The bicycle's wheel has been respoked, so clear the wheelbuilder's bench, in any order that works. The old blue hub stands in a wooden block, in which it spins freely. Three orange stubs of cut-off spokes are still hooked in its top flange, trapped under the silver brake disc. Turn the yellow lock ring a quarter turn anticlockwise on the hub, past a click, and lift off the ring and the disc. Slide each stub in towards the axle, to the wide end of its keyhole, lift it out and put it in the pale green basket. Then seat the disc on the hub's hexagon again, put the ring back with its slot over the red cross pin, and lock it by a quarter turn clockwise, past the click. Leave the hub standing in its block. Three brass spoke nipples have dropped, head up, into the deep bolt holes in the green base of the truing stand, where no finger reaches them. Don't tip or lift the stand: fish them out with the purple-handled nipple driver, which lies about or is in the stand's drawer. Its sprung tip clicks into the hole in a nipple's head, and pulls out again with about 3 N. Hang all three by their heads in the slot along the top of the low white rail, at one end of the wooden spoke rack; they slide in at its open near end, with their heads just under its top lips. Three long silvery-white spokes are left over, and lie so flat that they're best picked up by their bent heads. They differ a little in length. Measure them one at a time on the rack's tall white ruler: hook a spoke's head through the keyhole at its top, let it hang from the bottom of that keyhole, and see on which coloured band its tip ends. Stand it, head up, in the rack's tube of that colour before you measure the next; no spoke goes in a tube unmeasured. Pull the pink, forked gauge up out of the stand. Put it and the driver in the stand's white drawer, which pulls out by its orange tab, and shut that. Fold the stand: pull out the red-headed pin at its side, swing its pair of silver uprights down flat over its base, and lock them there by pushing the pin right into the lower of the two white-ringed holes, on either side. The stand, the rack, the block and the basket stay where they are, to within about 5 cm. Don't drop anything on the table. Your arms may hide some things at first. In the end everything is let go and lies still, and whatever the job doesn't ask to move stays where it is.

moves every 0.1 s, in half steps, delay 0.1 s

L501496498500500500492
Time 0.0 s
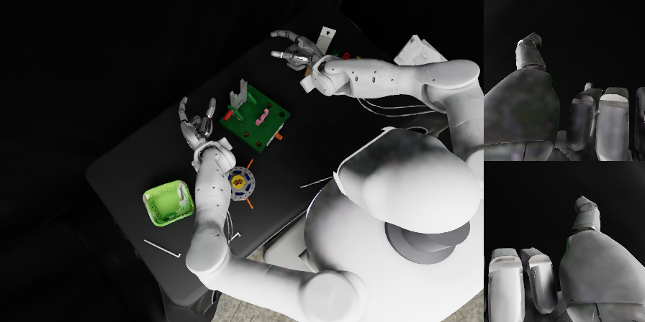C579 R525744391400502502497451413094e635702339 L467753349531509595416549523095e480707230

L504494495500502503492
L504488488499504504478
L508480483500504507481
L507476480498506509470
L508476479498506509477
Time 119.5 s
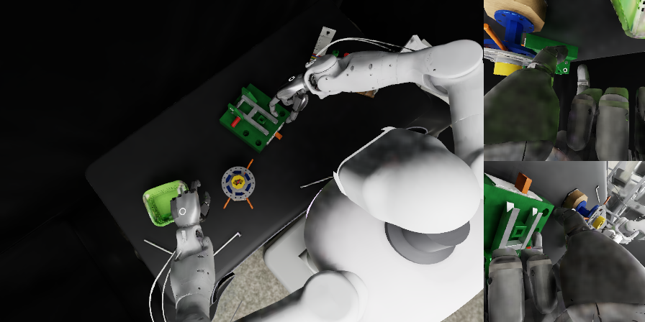C579 R533769342488581443576470442035e628688344 L465774281512584552443463573025e477688186

hold
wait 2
L526530455489498492500e507496480
L589586352465494474500e522484444
L636604279449490462500e534468425
L610566320458490469500e528466443
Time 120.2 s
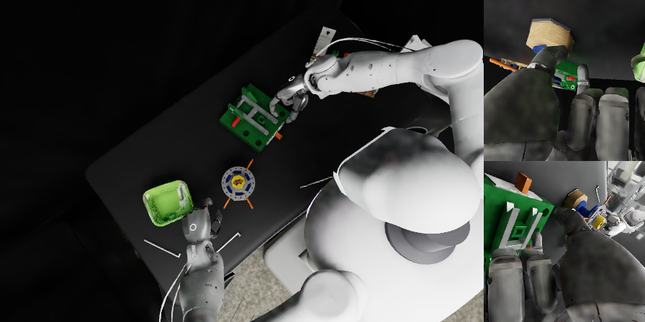C579 R533769342488581443576470442035e628688344 L478785260523590538437484576025e479686180

L545522424482496487500e511482478
L508502486
hold
hold
hold
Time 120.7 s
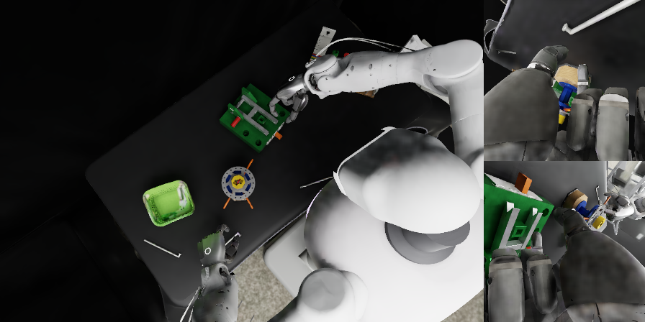C579 R533769342488581443576470442035e629688343 L488791244531591527434500575025e482682173

R500502497e500502500
R500508487e502510497
R499516474498498503500e505520496
R500524463495498504500e508530493
R500530450495498504500e510538490
R502534441494498505500e514546485
R502534434492498507500e519552482
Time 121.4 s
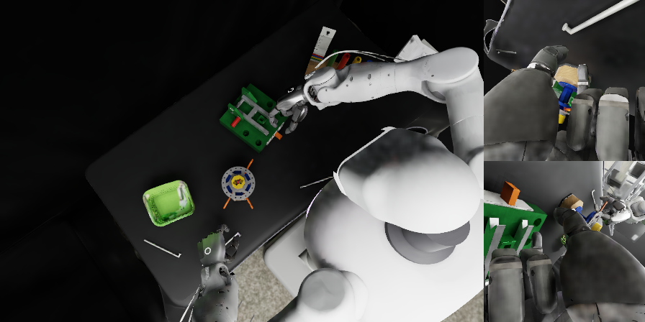C579 R533775331487578439578471445035e631697341 L488791244531591527434500575025e482682173

R503534430491500508500e524558475
R505534426490502510500e528560469
R508532426493504510500e532560464
R510528427493508510500e537560458
R513524432492510511500e543560450
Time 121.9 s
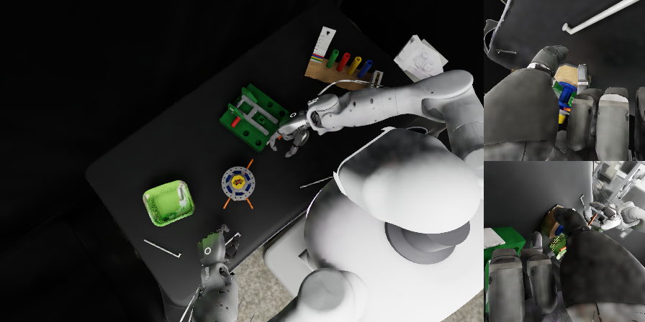C579 R533783313479573435579474445035e638711333 L488791244531591527434500575025e482682173

R517520440494512511500e546556445
R521520448496516509500e550550440
R525518456497518508500e555544434
R532516464498520506500e557536430
R539514474501522506500e560528427
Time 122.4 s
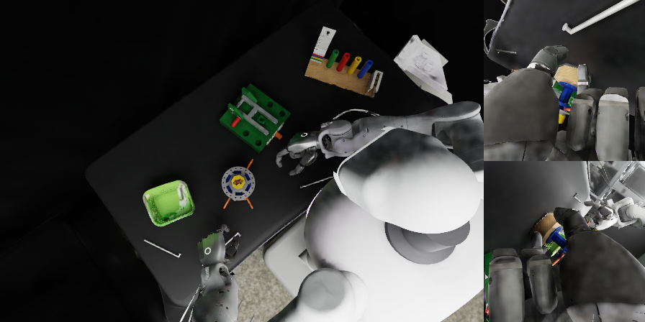C579 R538787300462567436573479435035e651724317 L488791244531591527434500575025e482682173

R546514485503524502500e561518426
R553516492504524501500e561510426
R558516499507524498500e558500429
R563514502508524496500e558492429
R568514506509522494500e556484432
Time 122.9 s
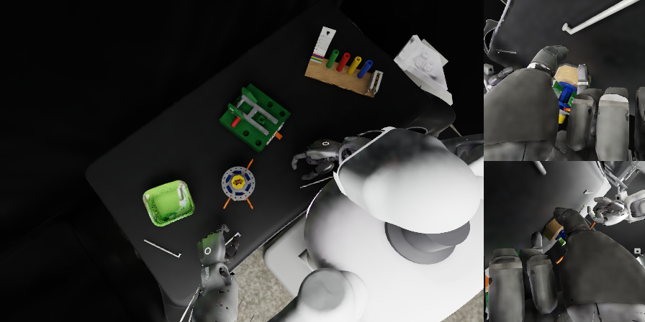C579 R553790299447570452555486418035e668727296 L488791244531591527434500575025e482682173

R574514508512520491500e552478437
R576510509513520490500e550472440
R576506509513518490500e545468446
R573504510513514490500e540466453
R567502508513512490500e534466458
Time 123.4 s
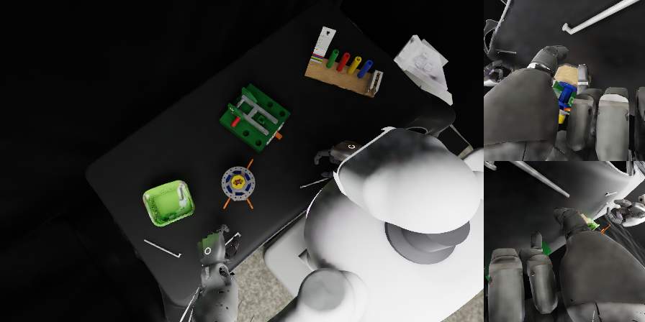C579 R573792302447580471539493408035e681720281 L488791244531591527434500575025e482682173

R561500508512510491500e529466464
R555500506510508493500e524468471
R546498505509506492500e520472477
R536496505508504493500e515478484
R526498502506502495500e511484488
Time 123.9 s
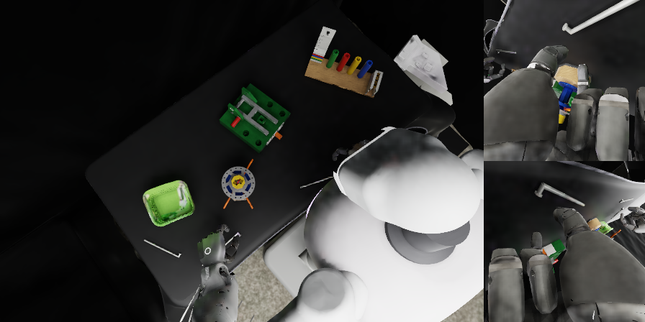C579 R586791304451585482532499405035e687713274 L488791244531591527434500575025e482682173

R514498501e505490494
R504498501e501496498
hold
hold
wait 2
R500500500500500500485
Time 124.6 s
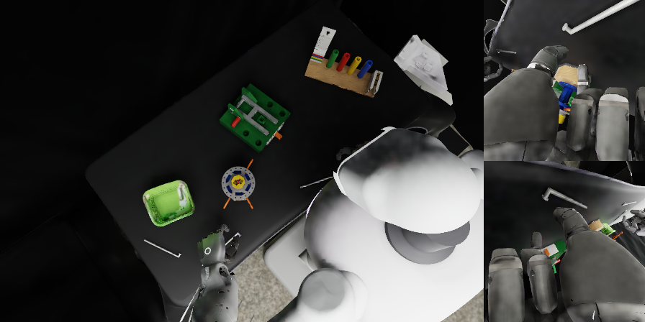C579 R588791305453587484531500405035e688711272 L488791244531591527434500575025e482682173

R500500500500500500485
R500500500500500500495
hold
hold
hold
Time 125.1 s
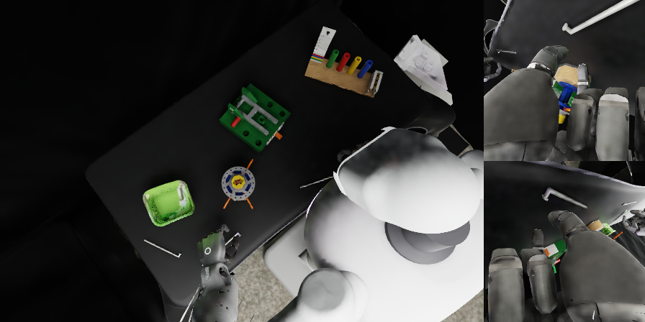C579 R588791305453587484531500405021e688711272 L488791244531591527434500575025e482682173

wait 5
R496512489e494510488
R482534467e480528470
R477536460500498500500e477532468
R487516480e488516483
R497502498
hold
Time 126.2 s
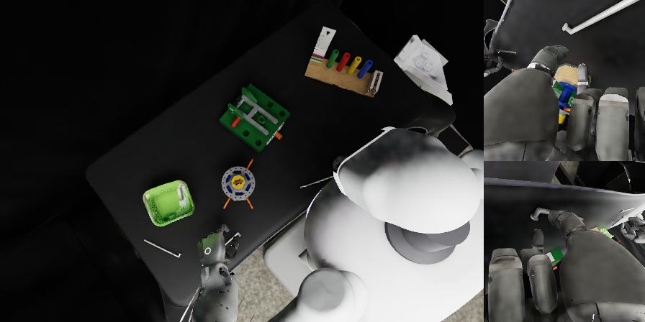C579 R585797299453587484532500405021e685715268 L488791244531591527434500575025e482682173

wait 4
R500504500
R500506500e503498532
R500506500e504498538
R502506504
R500506500
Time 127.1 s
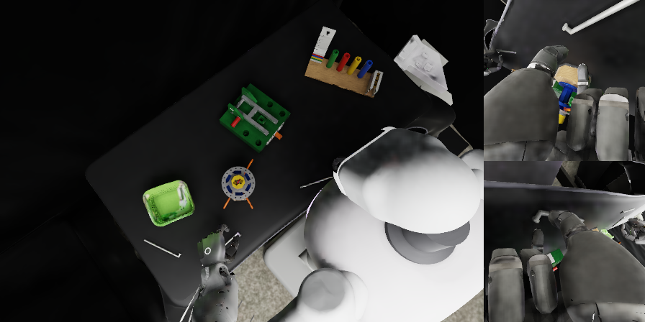C579 R585798299453587484533500405021e685715272 L488791244531591527434500575025e482682173

R500504500
R500504500e500500523
R500506500e500500527
R500508503
R499506502
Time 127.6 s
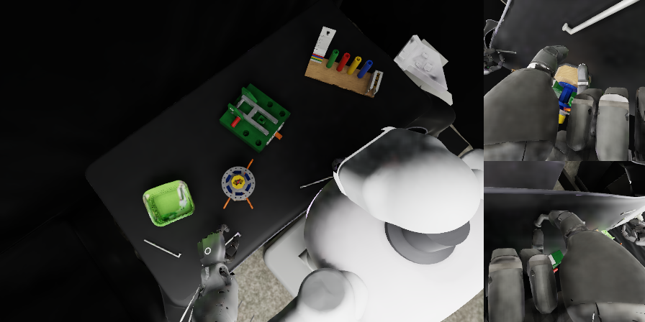C579 R585800299453587484533500405021e685716275 L488791244531591527434500575025e482682173

R500502500
R500502500
R500504500e500498517
Re500498520
R500502503
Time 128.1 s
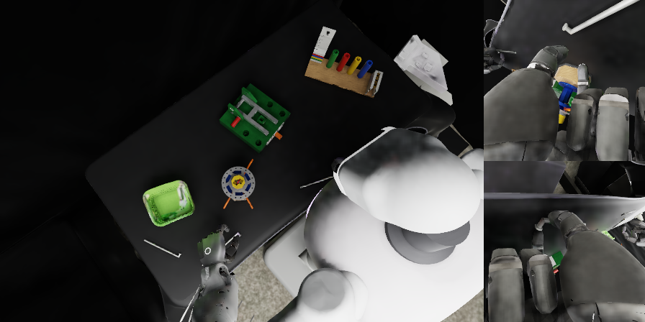C579 R585800299453587484533500406022e685716277 L488791244531591527434500575025e482682173

R500504500
R500500500
hold
R499504502
R499504502
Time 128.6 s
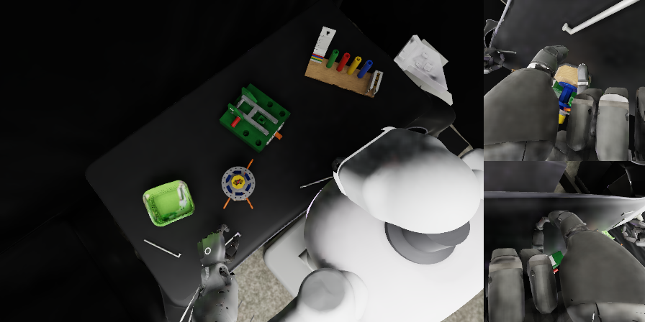C579 R585800299453587484533500406021e685716278 L488791244531591527434500575025e482682173

hold
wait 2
R501502498500500500489
R501502498499500502489
R502504501500502500486
R502504504501502498489
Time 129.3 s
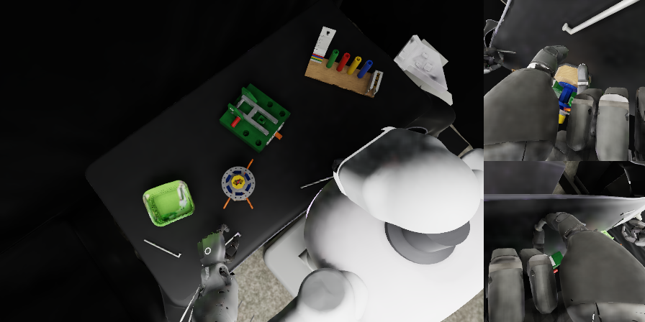C579 R585801298452586483533500406013e685716277 L488791244531591527434500575025e482682173

R502504504500500500489
R500500500500500500489
R500500500
R501496498
hold
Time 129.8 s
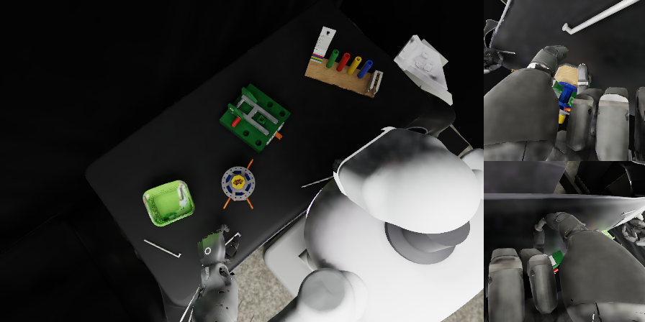C579 R585800298452586484532500405013e685715278 L488791244531591527434500575025e482682173

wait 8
R500492500
R500484500
R502468501
R500454503
R502454501
